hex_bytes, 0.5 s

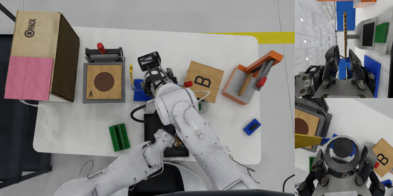R 29 783 203, -20 82 53, 94 1 35, 102. L 164 863 125, 60 4 80, 0 100 -4, 26. Camera 983, 0 99 17, 100 0 0

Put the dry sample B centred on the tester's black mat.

80080080080080080077285A82D897852840829C4A
